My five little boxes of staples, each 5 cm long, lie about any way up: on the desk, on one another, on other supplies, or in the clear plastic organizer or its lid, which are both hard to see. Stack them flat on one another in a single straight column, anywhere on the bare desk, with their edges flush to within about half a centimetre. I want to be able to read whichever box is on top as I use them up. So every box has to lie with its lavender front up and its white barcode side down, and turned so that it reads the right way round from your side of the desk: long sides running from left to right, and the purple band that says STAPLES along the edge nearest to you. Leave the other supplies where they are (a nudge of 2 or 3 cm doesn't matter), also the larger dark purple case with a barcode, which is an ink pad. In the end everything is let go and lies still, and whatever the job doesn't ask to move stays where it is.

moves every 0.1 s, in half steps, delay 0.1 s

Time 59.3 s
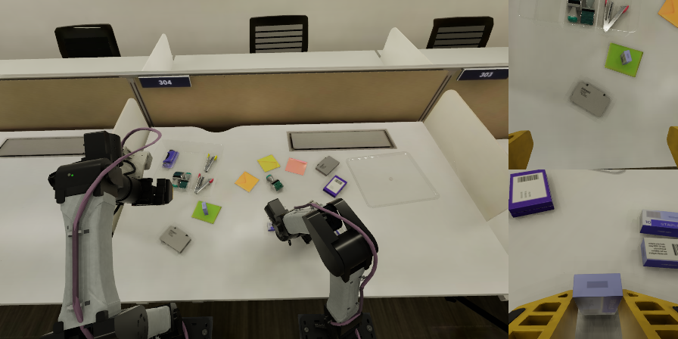C551 R555705357574552543551499414027 L430638342501589545600498502090

R456450497486510551490
R457474489480512553490
R459500479474512554490
R457508477474514556490
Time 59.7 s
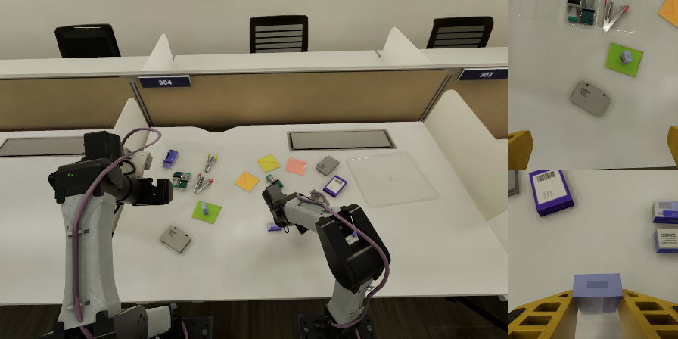C551 R548697360563567540548507413027 L430638342501589545600498502090

R455504481476514557490
R451500485480514559490
R449496486480514559490
R447496486480514561490
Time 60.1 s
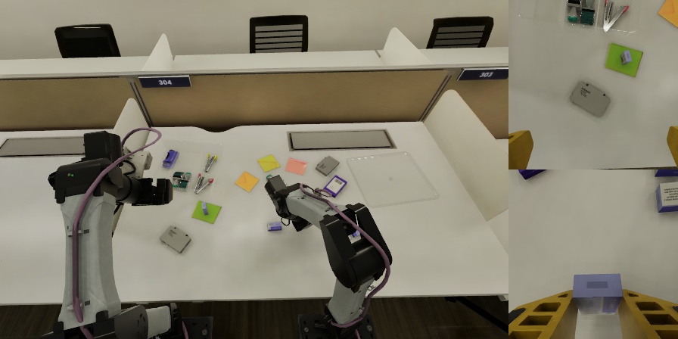C551 R543699358547584528541508409027 L430638342501589545600498502090

R445492488482514561490
R443492490482514561490
R441490490482512561490
R438488492482512561490
